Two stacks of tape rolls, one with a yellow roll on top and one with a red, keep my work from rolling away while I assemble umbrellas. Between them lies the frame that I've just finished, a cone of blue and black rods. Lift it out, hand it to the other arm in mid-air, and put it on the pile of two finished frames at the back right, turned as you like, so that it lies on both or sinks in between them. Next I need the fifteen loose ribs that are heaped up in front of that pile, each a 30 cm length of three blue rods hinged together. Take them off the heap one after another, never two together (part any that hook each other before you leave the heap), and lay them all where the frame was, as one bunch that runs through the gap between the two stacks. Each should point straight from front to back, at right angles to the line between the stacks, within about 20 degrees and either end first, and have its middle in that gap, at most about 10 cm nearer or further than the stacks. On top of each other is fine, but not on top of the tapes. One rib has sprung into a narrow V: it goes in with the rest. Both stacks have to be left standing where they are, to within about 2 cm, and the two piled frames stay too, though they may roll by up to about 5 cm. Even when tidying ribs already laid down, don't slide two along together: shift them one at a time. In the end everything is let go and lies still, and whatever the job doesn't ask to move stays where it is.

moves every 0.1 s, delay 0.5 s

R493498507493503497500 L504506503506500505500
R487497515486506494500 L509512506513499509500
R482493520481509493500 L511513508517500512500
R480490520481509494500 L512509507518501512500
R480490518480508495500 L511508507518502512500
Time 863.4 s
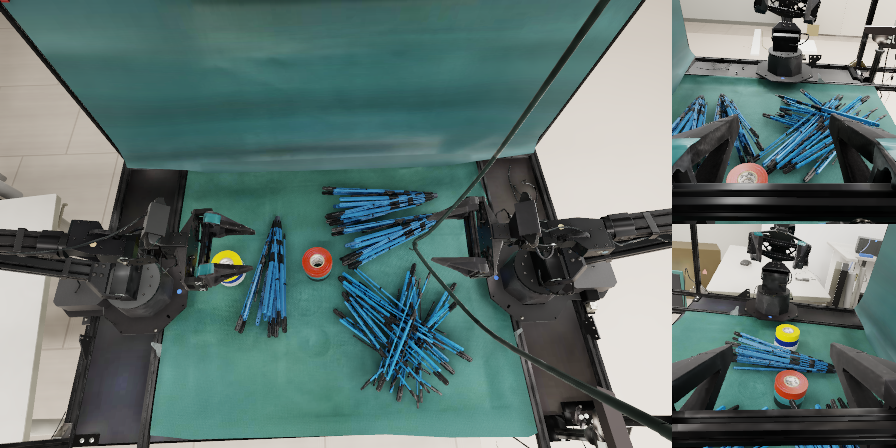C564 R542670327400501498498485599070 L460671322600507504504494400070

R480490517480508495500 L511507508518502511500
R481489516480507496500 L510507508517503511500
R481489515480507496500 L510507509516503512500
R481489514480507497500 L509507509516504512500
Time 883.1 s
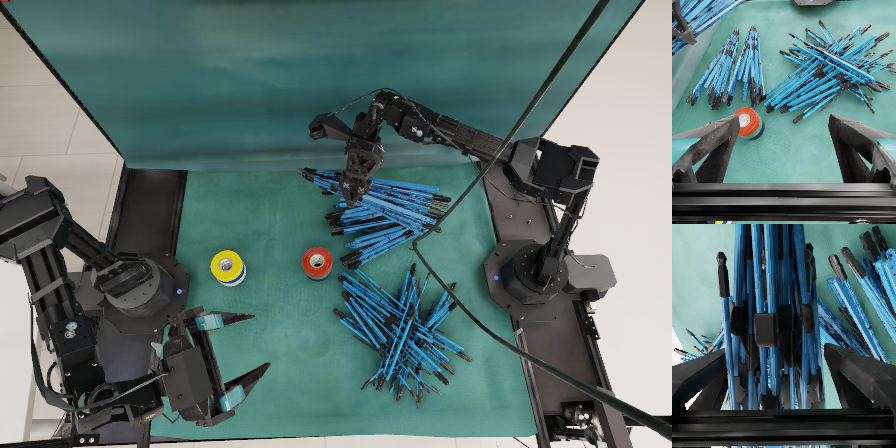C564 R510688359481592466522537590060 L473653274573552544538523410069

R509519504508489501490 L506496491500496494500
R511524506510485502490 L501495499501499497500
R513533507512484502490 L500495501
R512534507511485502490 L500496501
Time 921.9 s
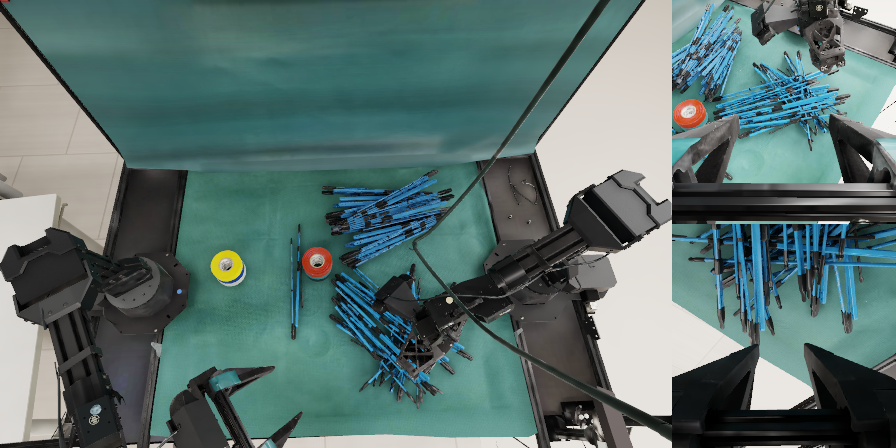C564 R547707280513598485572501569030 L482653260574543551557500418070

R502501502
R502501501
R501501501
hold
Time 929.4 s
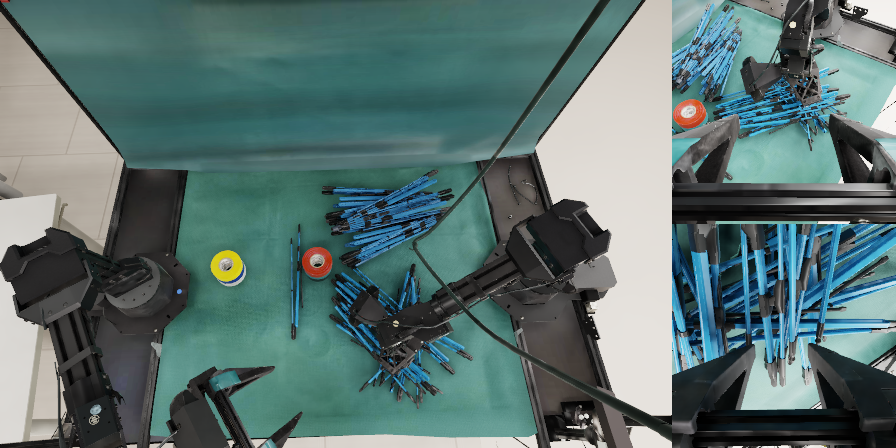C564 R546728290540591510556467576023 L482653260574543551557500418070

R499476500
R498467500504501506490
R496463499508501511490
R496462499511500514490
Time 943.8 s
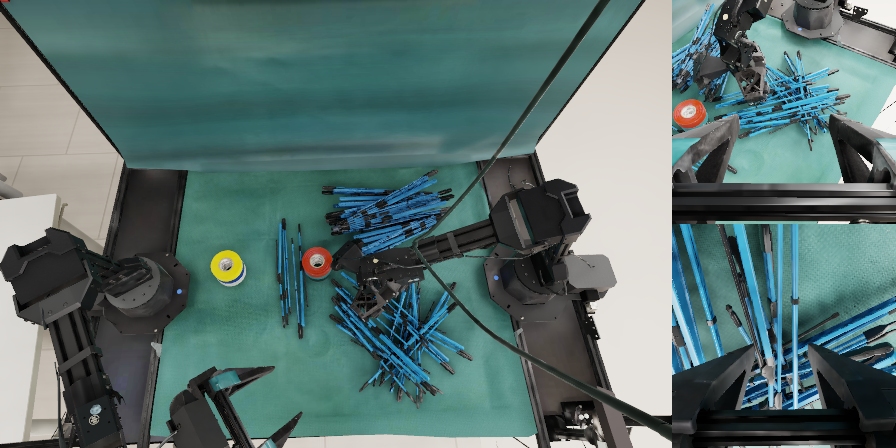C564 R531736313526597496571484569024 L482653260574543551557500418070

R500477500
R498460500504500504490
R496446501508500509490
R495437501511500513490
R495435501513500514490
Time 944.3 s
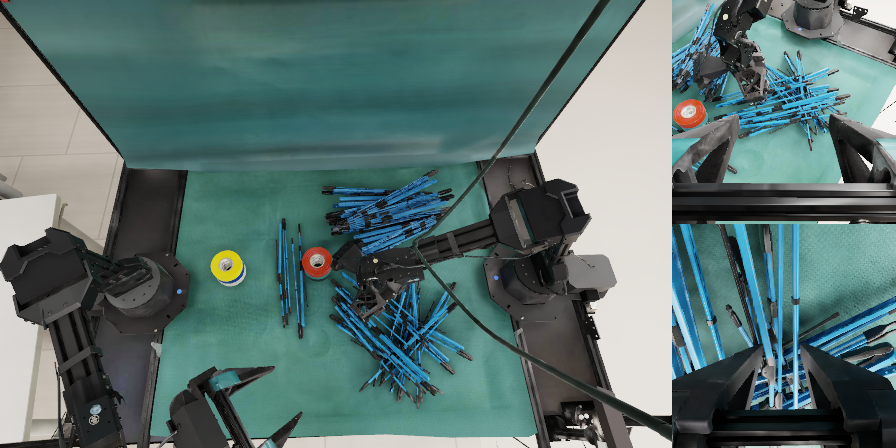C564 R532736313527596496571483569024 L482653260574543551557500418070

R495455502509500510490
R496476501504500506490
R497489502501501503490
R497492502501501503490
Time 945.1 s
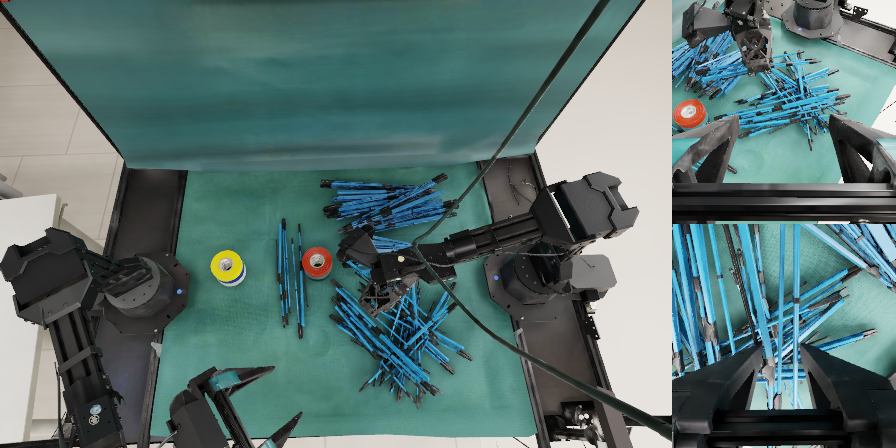C564 R532712313515598510571482568024 L482653260574543551557500418070

R499498501
hold
hold
hold
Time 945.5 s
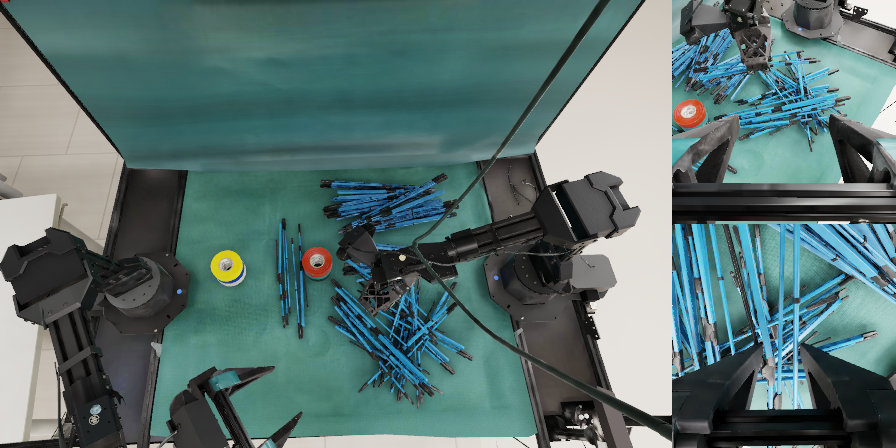C564 R531711313513599510572483568024 L482653260574543551557500418070

hold
R486502503498504503490
R471504506497508505490
R461507509496511506490
R472508508497508503490
R471508507497507504490
R466509507496508505490
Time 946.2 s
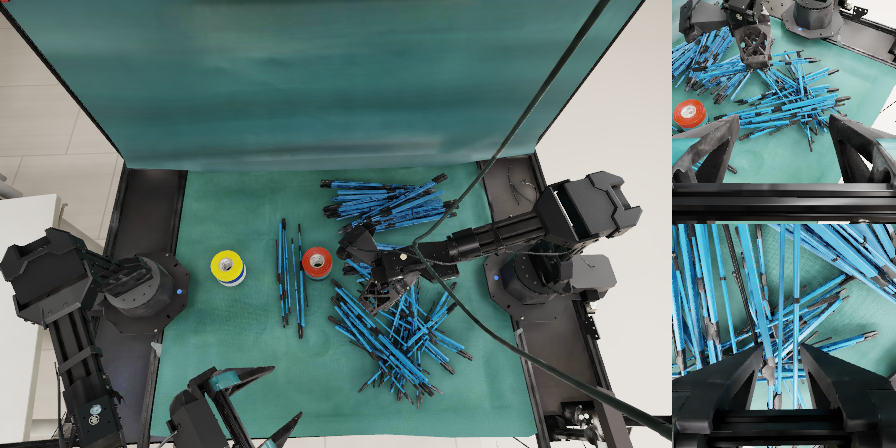C564 R529710313511599509573485567024 L482653260574543551557500418070

R460510507495510506490
R471508507497507504490
R471508507497507505490
R466509507497508506490
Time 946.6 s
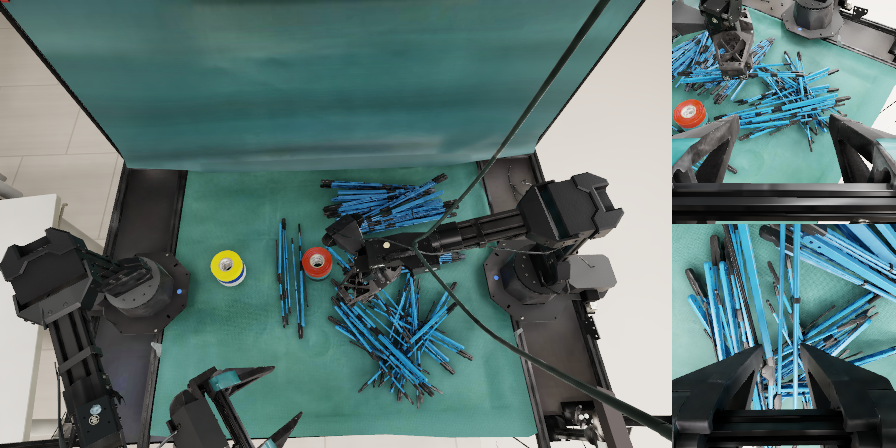C564 R518711315505600504581493559024 L482653260574543551557500418070

R460511508497510507490
R471509507498507505490
R471510507498507505490
R467512507498508506490
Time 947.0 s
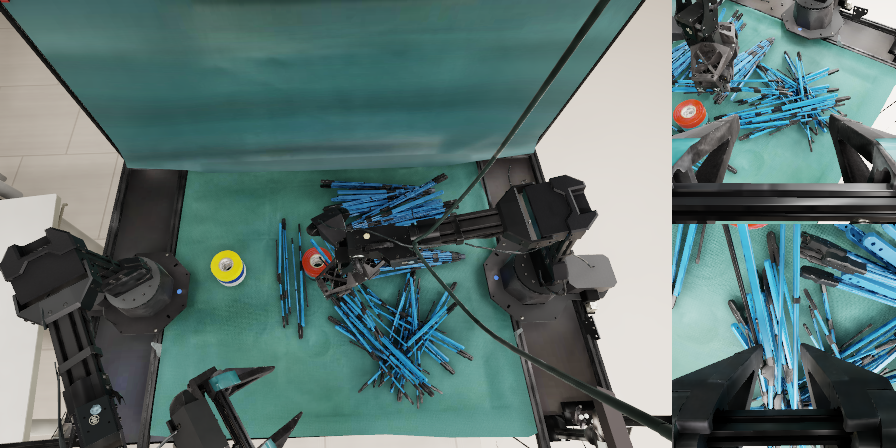C564 R506713317498600499587502550024 L482653260574543551557500418070

R461514508497509507490
R472511507498507505490
R472511508498507506490
R467512508499508507490
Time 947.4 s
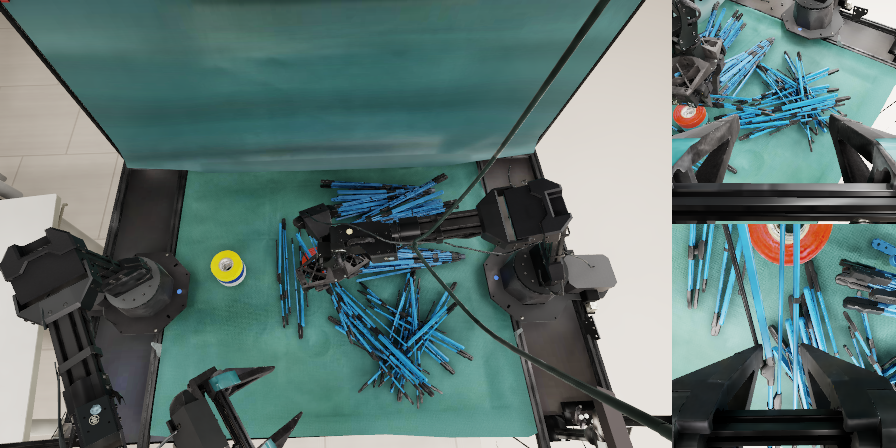C564 R494715319490599497591510540024 L482653260574543551557500418070

R461515509499509508490
R472511507499506506490
R471510508499506506490
R467511508499507507490
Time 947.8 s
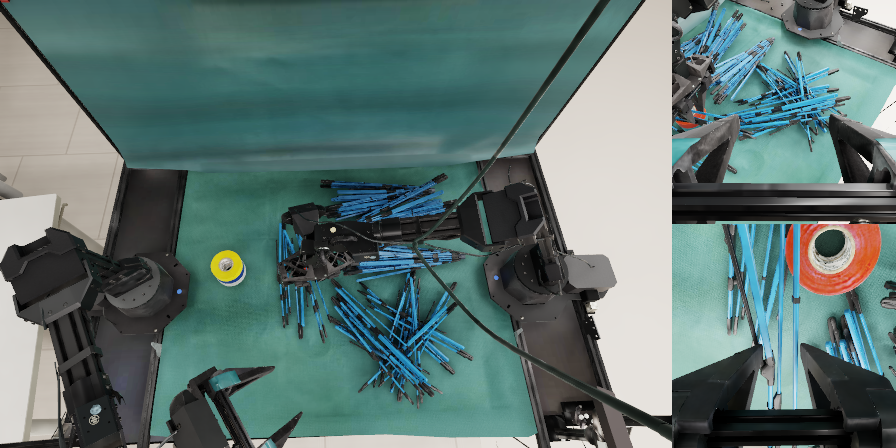C564 R483719321483598496594518530024 L482653260574543551557500418070

R461514509499509508490
R472510508500506506490
R473513508501506506490
R470518508501507507490
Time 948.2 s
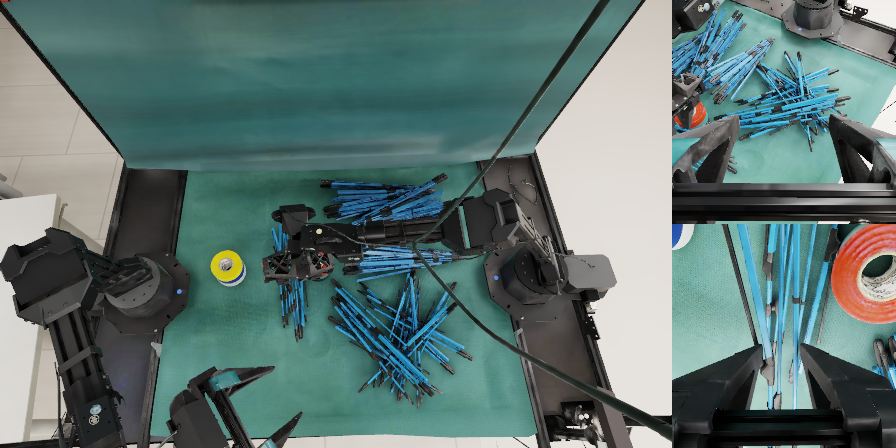C564 R472723323474597496594526521024 L482653260574543551557500418070

R468521508501507507490
R477515507501504505490
R486515505501502504490
R492517504
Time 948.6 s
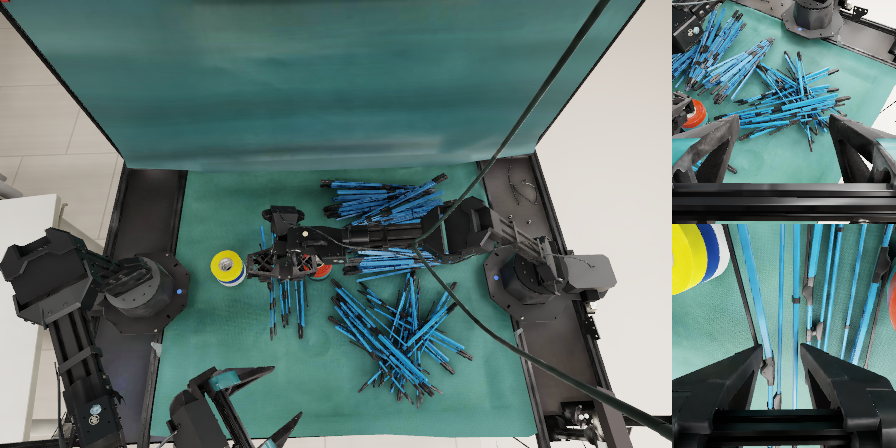C564 R461728325467594498594533511024 L482653260574543551557500418070

R494518502
R497518502
R498514502500500500490
R497510502
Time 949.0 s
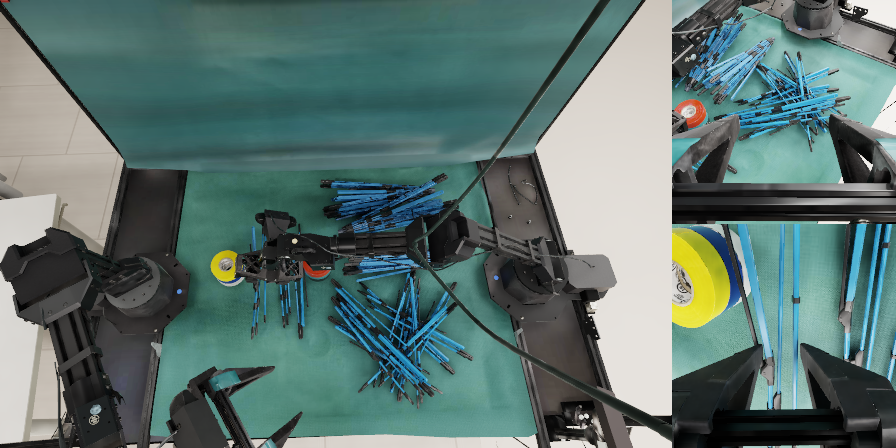C564 R452735326461592500592539505024 L482653260574543551557500418070

R497508503501501501490
R497506503
R497506502
R498508501
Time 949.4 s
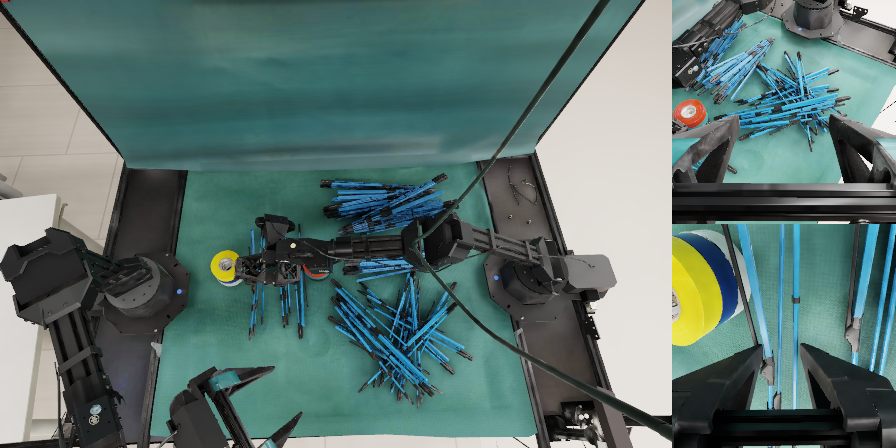C564 R451741326460592501592540504024 L482653260574543551557500418070

R498506501
R499503501
hold
hold
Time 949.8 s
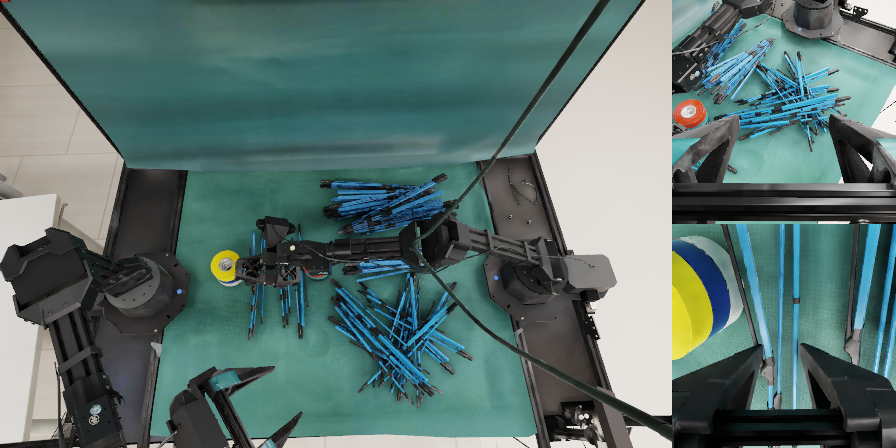C564 R450743327460592501592540503024 L482653260574543551557500418070

hold
hold
hold
R499500500500500501514
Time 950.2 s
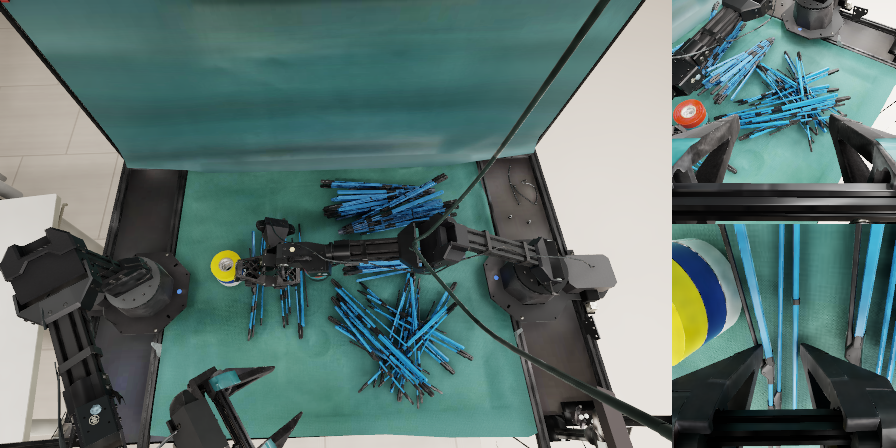C564 R450745327460592502591540503024 L482653260574543551557500418070

R499500500500500501514
R500500500500500500512
R502502499
R502502499
R502502501
R502502501
R516482499499496499493
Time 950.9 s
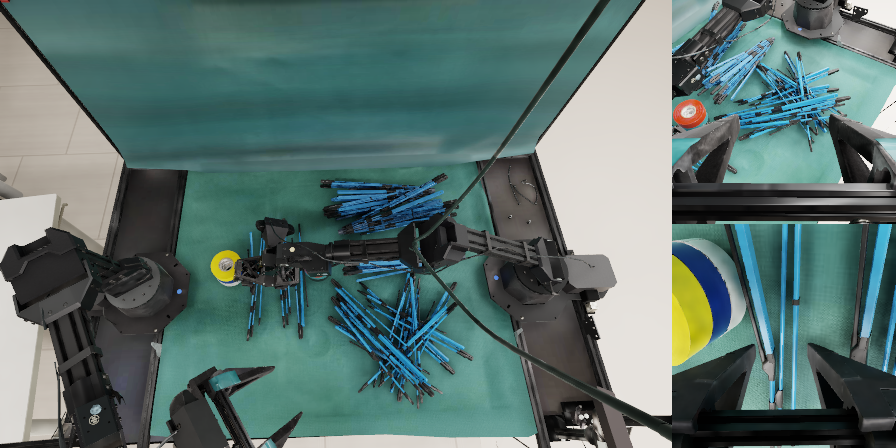C564 R449744327458591502591542503036 L482653260574543551557500418070

R529462499499493498493
R540453501499487497480
R542449504499483497483
R542458505499482497484
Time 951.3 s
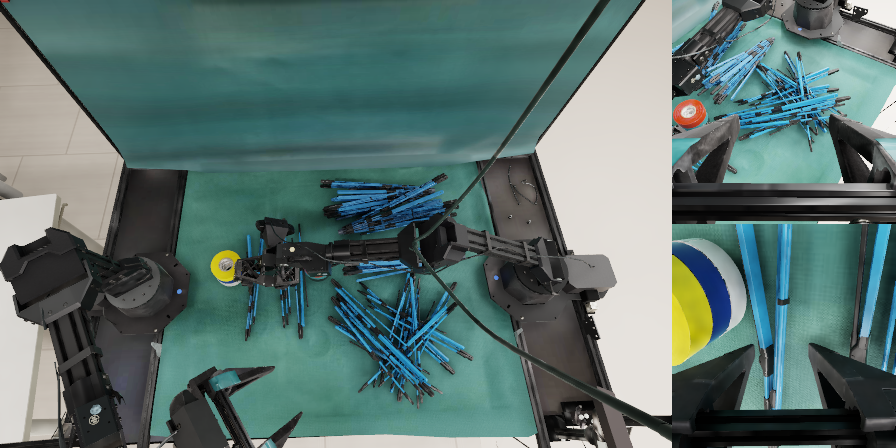C564 R449744327458591502591542503037 L482653260574543551557500418070

R540468505498483496492
R530475503499487497500
R530477501499487497495
R533477501500484496500
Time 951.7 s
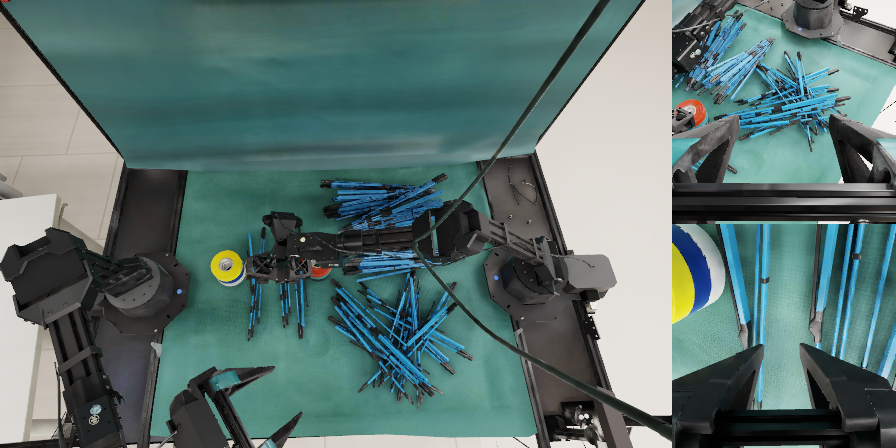C564 R462734327465593495592536517015 L482653260574543551557500418070

R528478501500487497500
R529479503500487497500
R534480504500485496500
R528482504500488498500
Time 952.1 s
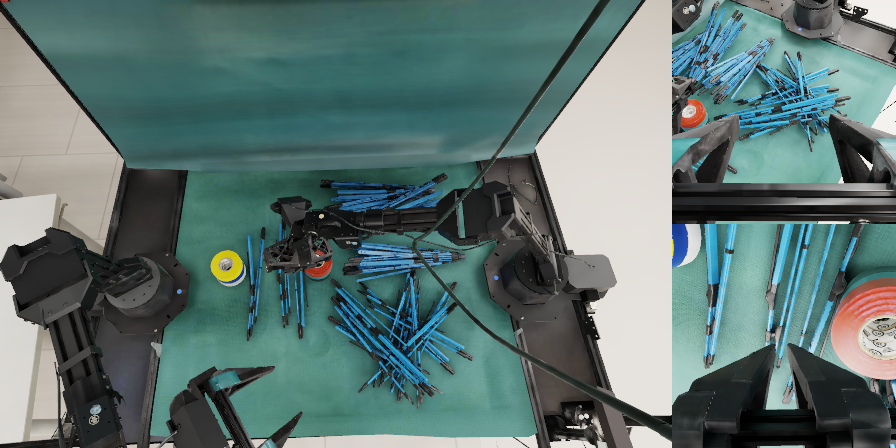C564 R474727329472595488589530534000 L482653260574543551557500418070

R530485503500487497500
R536486502501483496500
R528489501501487497500
R529491503501487497500
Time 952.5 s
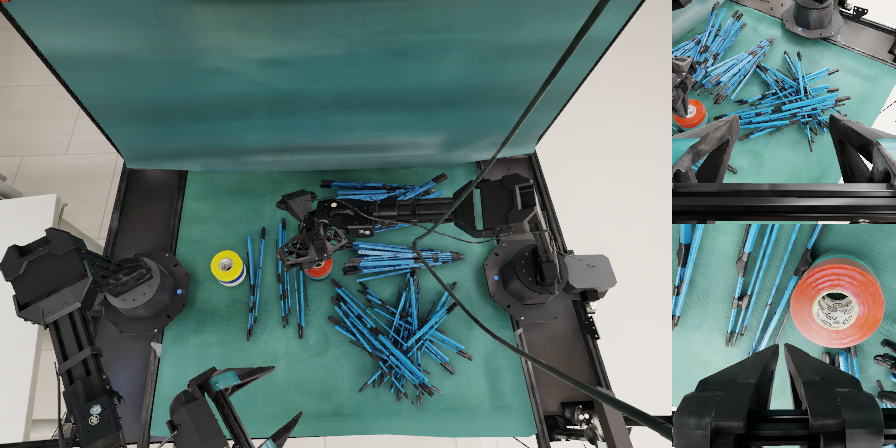C564 R486721330481597484582525551000 L482653260574543551557500418070

R535495503502484496500
R528495503502488497500
R529497502502487497500
R535498503503484496500
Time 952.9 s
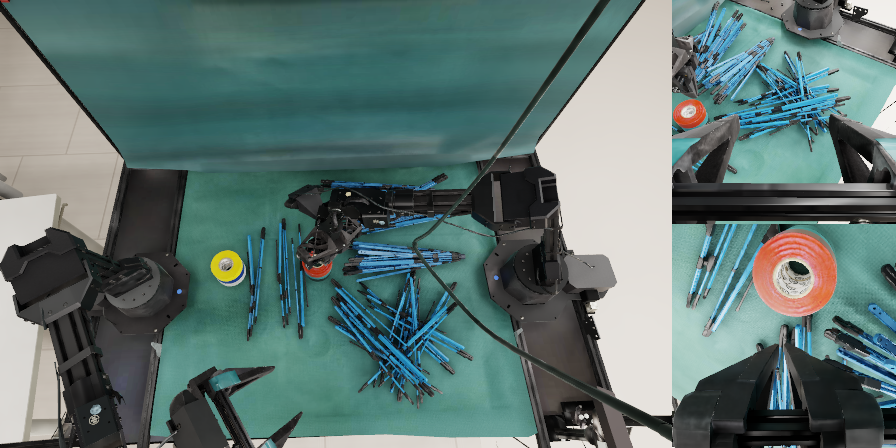C564 R496717332488598482573521565000 L482653260574543551557500418070

R528499503502488496500
R529499503502487497500
R535500503503484496500
R527500503503488497500
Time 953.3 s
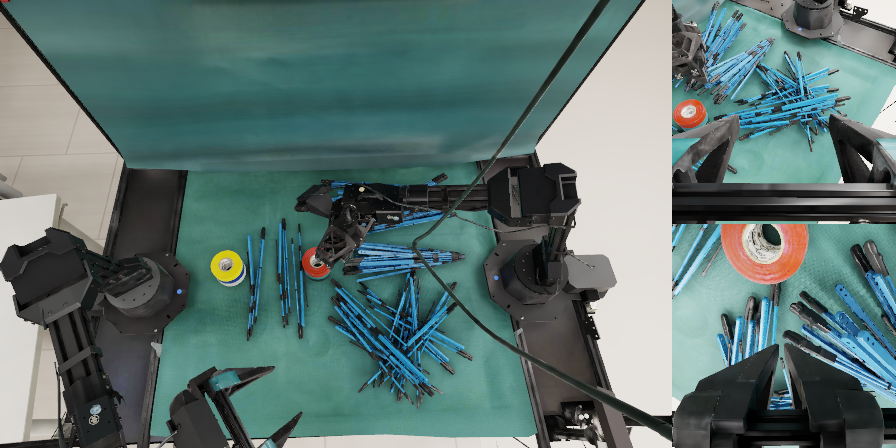C564 R506716333495598482562517577000 L482653260574543551557500418070

R529500503503487497500
R536501503504483496500
R528501502503487497500
R529502502503487497500
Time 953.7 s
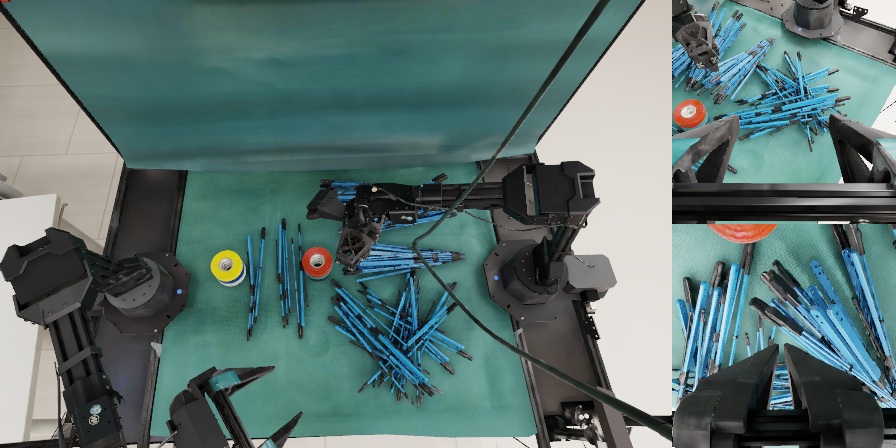C564 R517715334503599486547511588000 L482653260574543551557500418070

R535503501504483496500
R527502500503487497500
R528503499503486497500
R535503500504483497500
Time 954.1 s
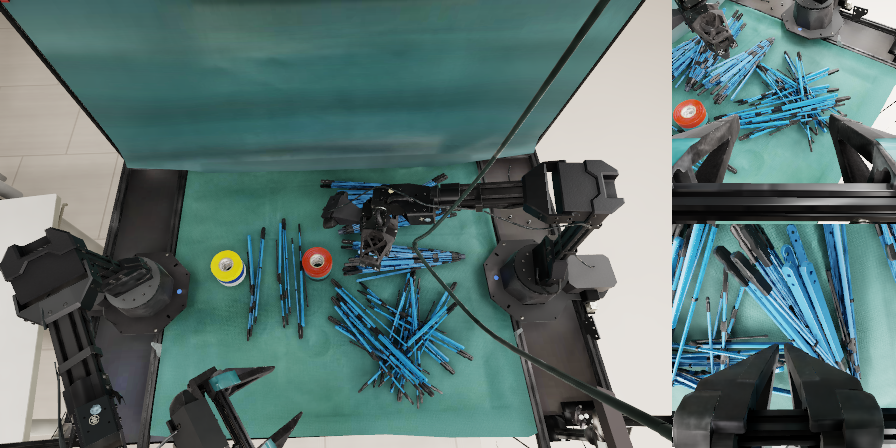C564 R529715337509599492530505595000 L482653260574543551557500418070

R527503499503487498500
R525503500503487498500
R526504500504486498500
R527504500504486497500
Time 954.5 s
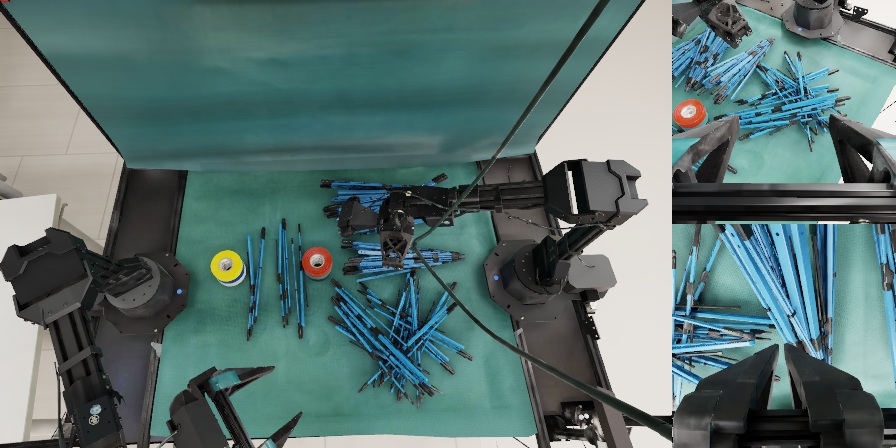C564 R537715338512599497516501599000 L482653260574543551557500418070

R518504498502491498500
R515505499502493498500
R514505500502492498500
R514505499502492498500
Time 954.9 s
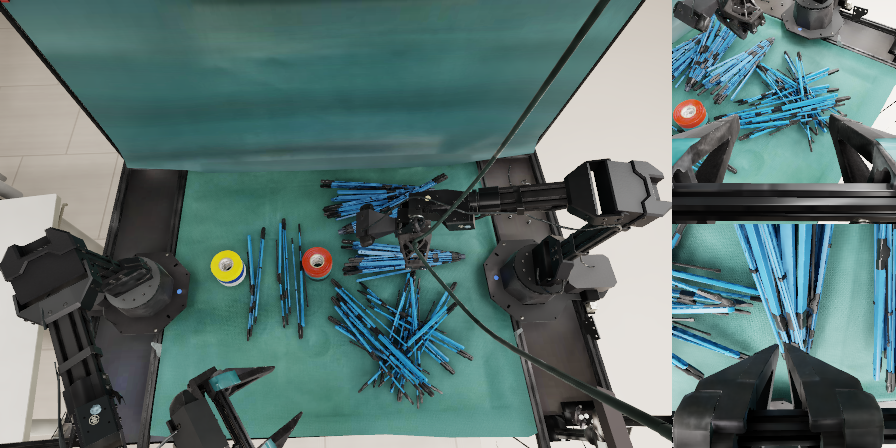C564 R547714340513599504499496600000 L482653260574543551557500418070

R512505498501493498500
R510505498501494498500
R510506499501495498500
R510506499501495498500
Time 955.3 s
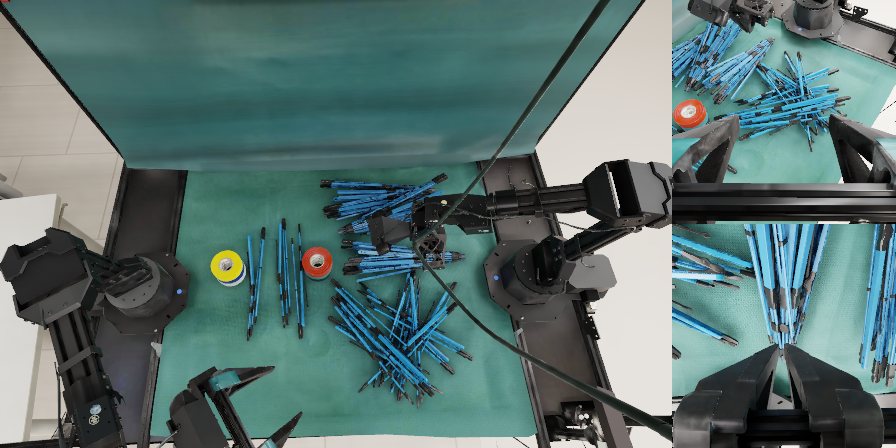C564 R553714340514599508489493599000 L482653260574543551557500418070

R510506499501495498500
R507505498501496498500
R504505497500497498500
R503505497500498498500
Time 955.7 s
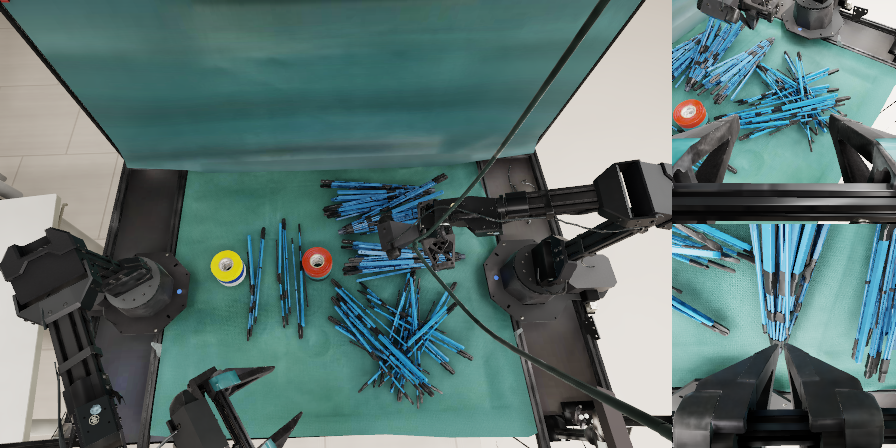C564 R556714341513599511482491598000 L482653260574543551557500418070

R502505498
R502505498
R502506498
R501505498
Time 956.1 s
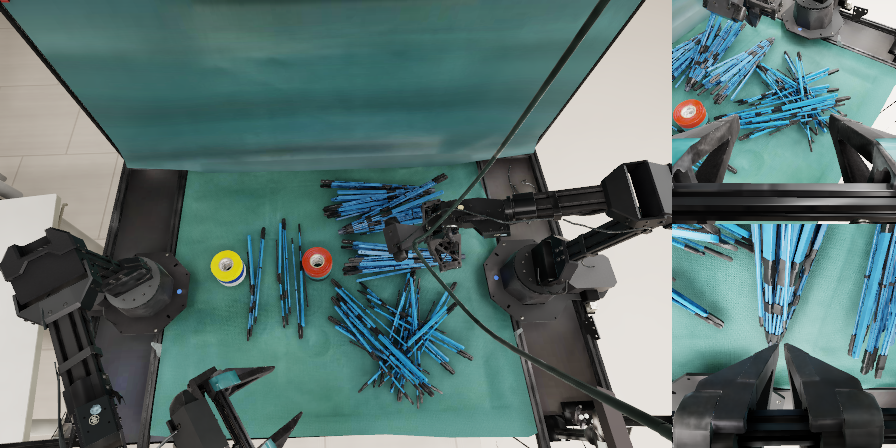C564 R559714341513598513479490597000 L482653260574543551557500418070

R501504499
R500502500
hold
hold
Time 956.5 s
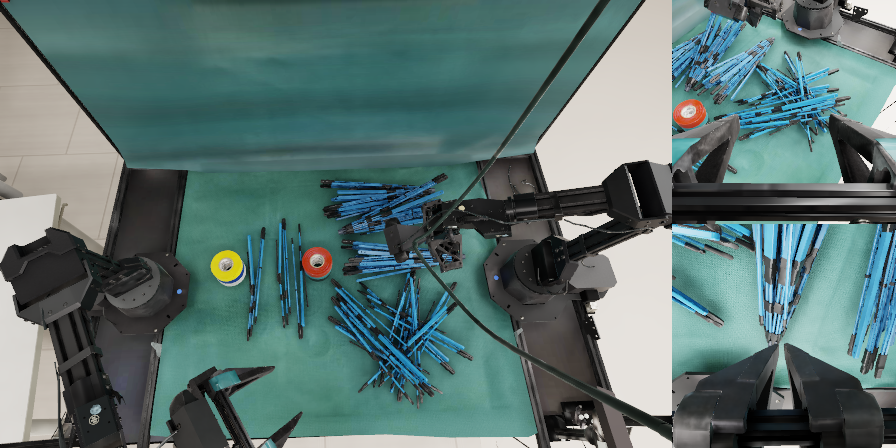C564 R559714341513598513478490597000 L482653260574543551557500418070

hold
hold
R504513491496501503500
R507525483492501507500
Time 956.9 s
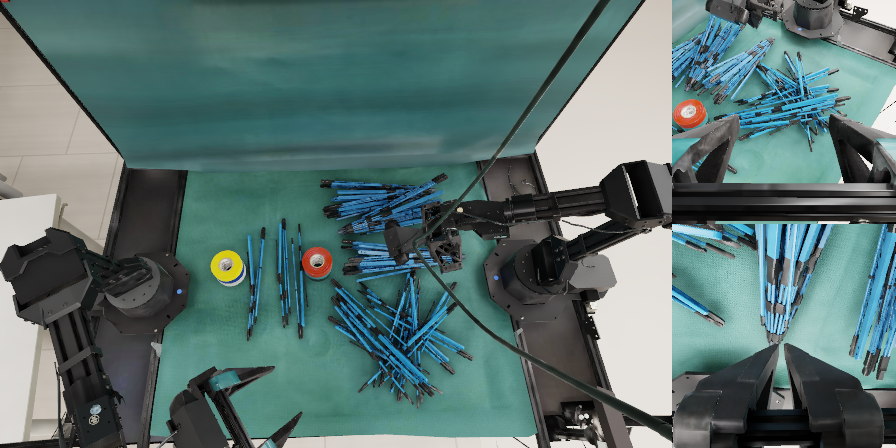C564 R559715340514598513477490597000 L482653260574543551557500418070

R507528479491502510500
R506529480492502510500
R506533482493502509500
R504527487494501507500
R502529492496501504500
R501534497
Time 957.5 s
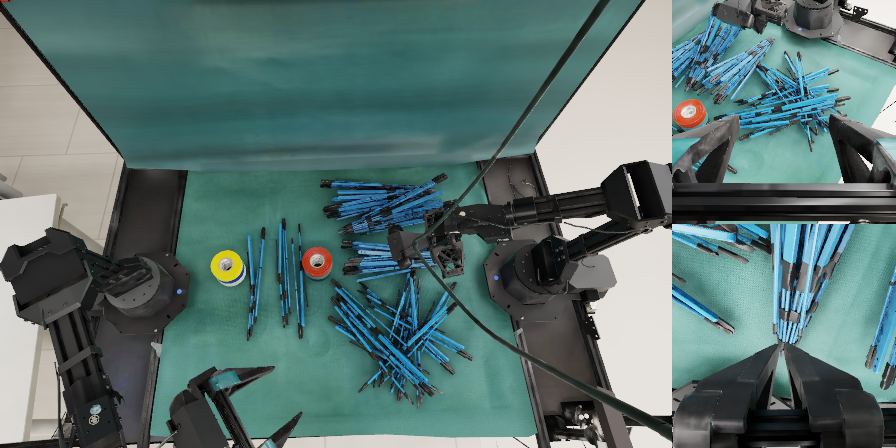C564 R561722336509599506479496598000 L482653260574543551557500418070

R501536502500500501500
R500534506
R499521512503498501500
R499510518505496501500
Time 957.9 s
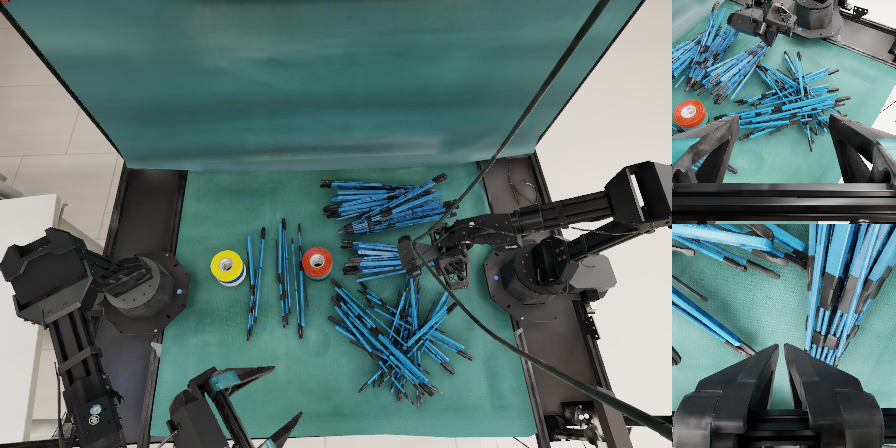C564 R563733331501600499480501598000 L482653260574543551557500418070

R499503521506495501500
R500501523506495501500
R500501523506496502500
R500501523506496502500
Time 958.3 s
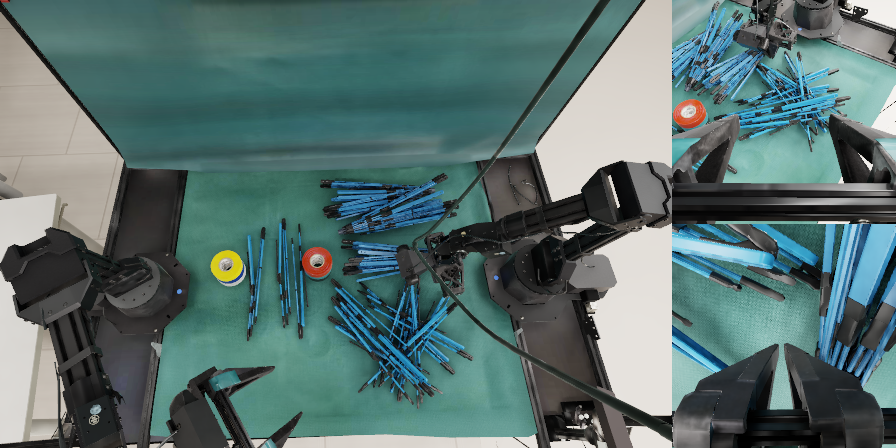C564 R563744332500600500478500598000 L482653260574543551557500418070

R500501523506495502500
R500501522506495502500
R500500521505496502500
R501500519505497501500
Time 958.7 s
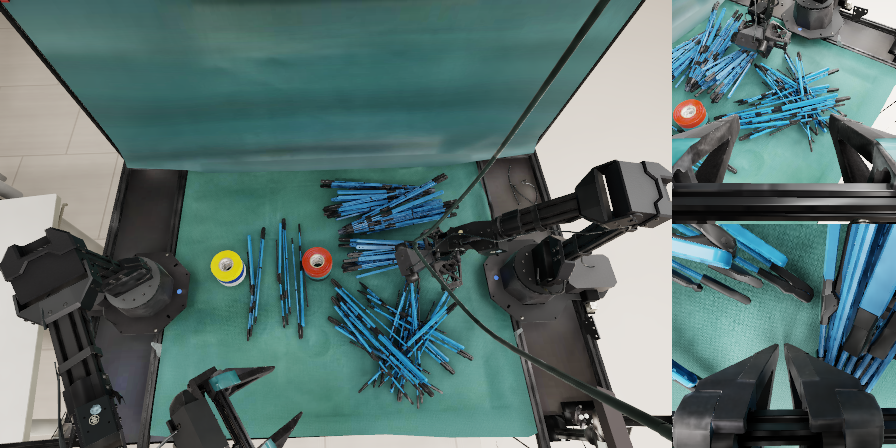C564 R562744339497600507471493595000 L482653260574543551557500418070

R502501516504497501500
R501501510
R501501509502499501500
R501501509
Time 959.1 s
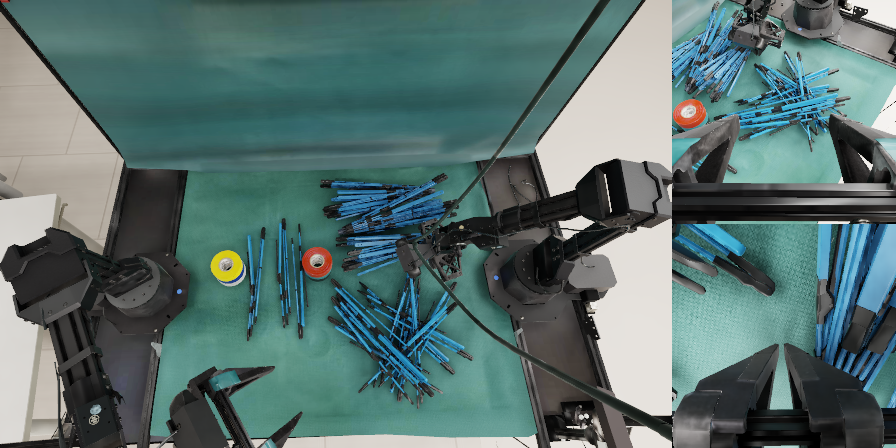C564 R561744346494599513464485592000 L482653260574543551557500418070

R502501511502499501500
R502500511503499501500
R501500510
R501500507
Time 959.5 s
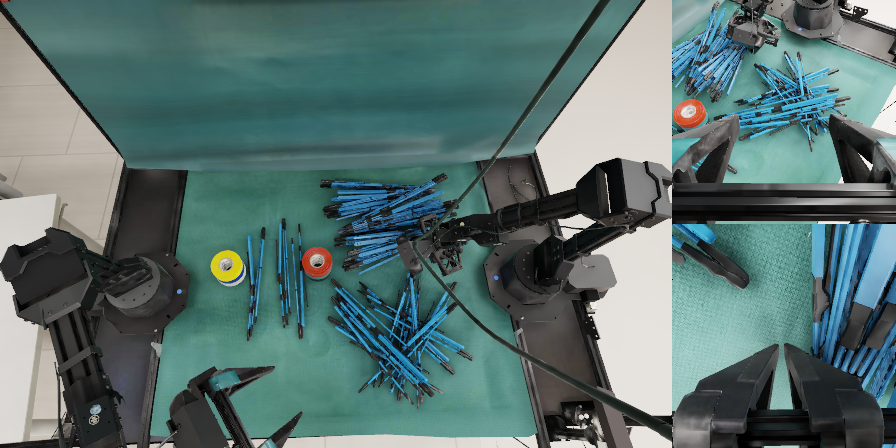C564 R561744350492598517460481590000 L482653260574543551557500418070

R501500505
R501500503
R501500503
R501500503
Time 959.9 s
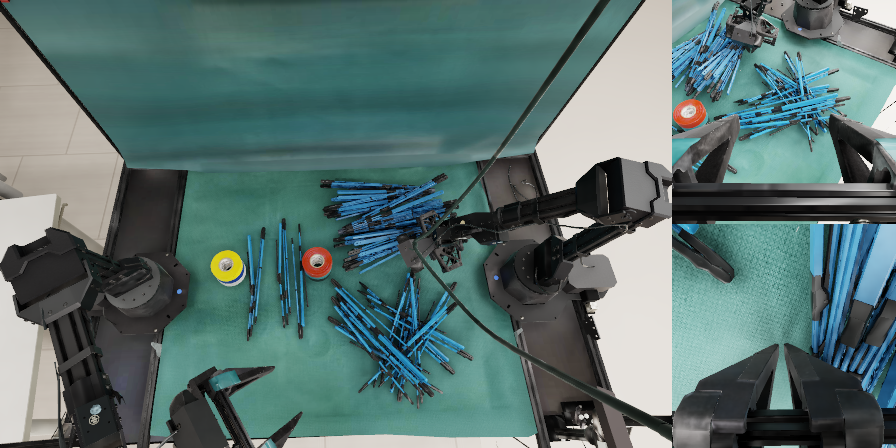C564 R561744353490598519457478588000 L482653260574543551557500418070

R501500503
hold
hold
hold
hold
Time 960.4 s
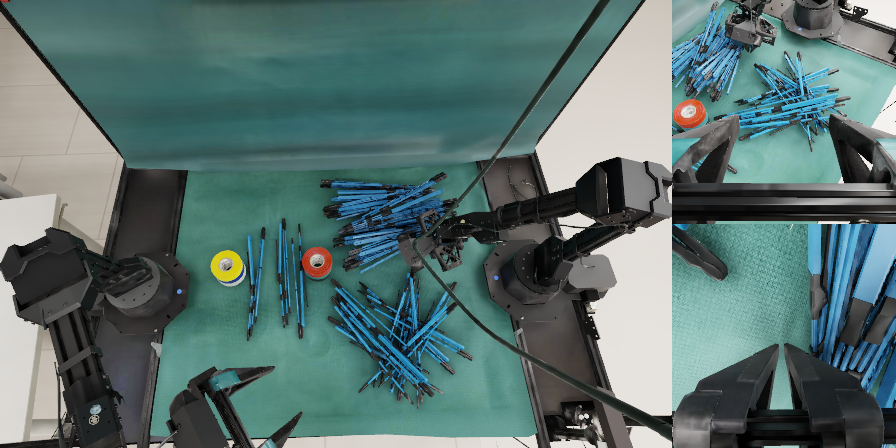C564 R561744353490598520458478588000 L482653260574543551557500418070

R499500503
R498500505500500500500
R497499508
R495499507501500501500
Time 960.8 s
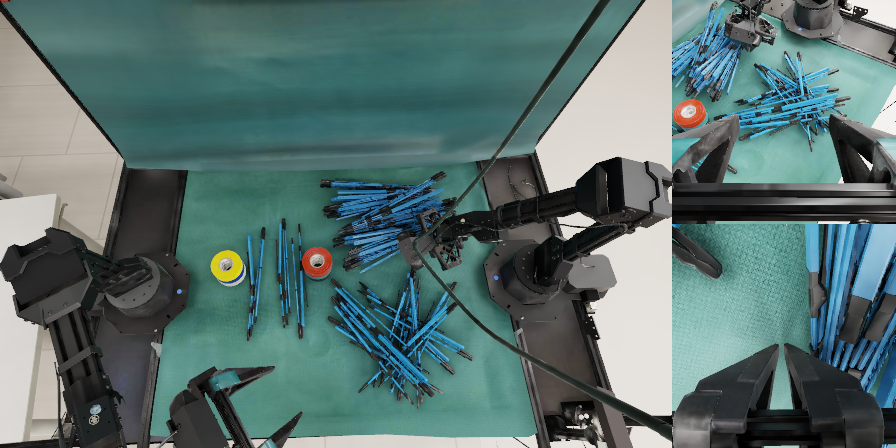C564 R561744354490598520459478588000 L482653260574543551557500418070

R494498504
R494497502
R494497502
R494497502
R494497502
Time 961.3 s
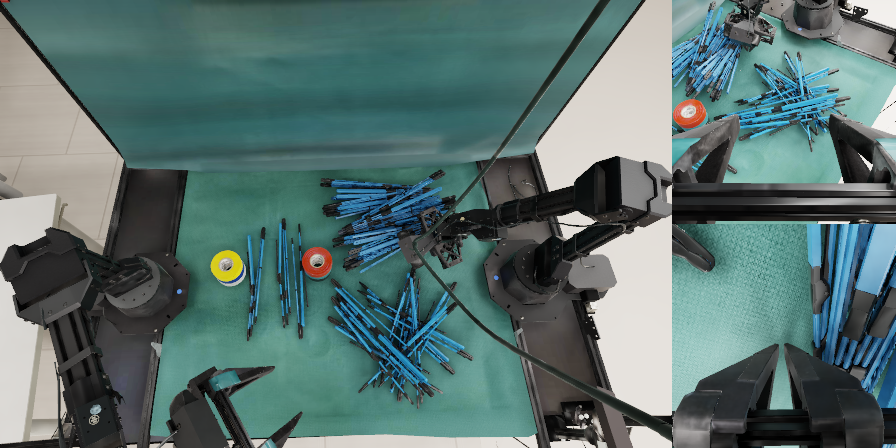C564 R562745355491598520458478588000 L482653260574543551557500418070

R495497501
R497498500
R498499500
hold
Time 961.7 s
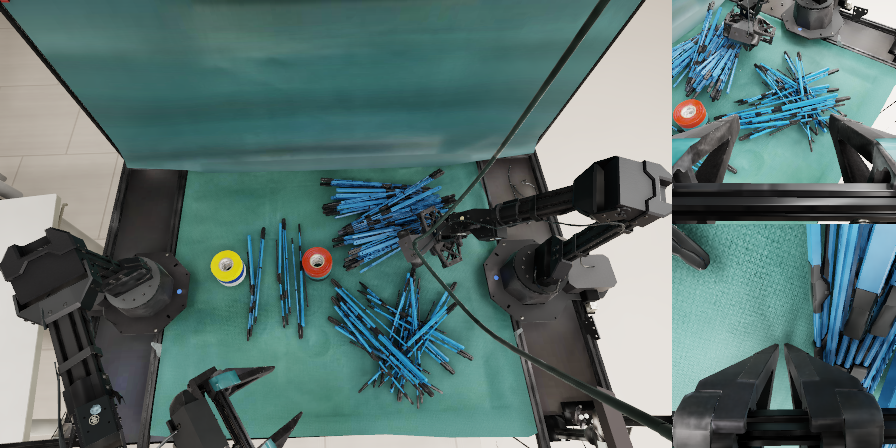C564 R561745356491598520458478588000 L482653260574543551557500418070

hold
hold
hold
hold
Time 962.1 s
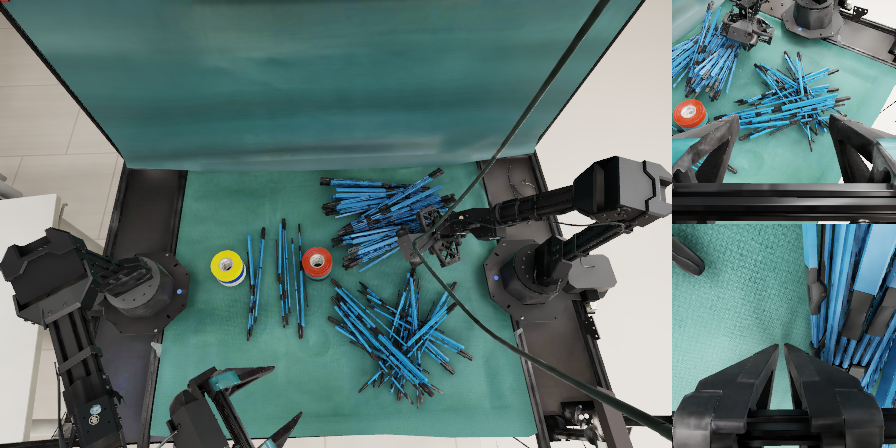C564 R560745356490597520459477588000 L482653260574543551557500418070

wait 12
R502481486499502500514
R504462472498505499506
R501461462495509497500
R497470460494512496500
R497481468494512496500
R495485468494513496506
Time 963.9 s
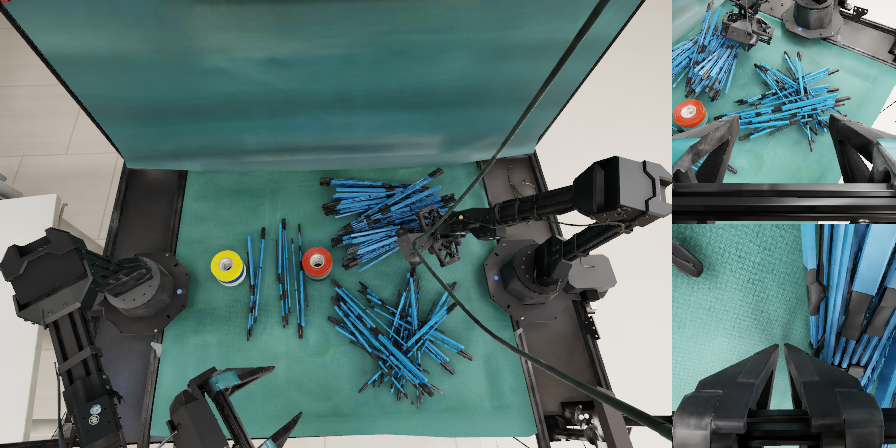C564 R560743356490597520460477589003 L482653260574543551557500418070

R492486465493516495506
R491487461491517495506
R490487459490518495500
R491488459490518496500
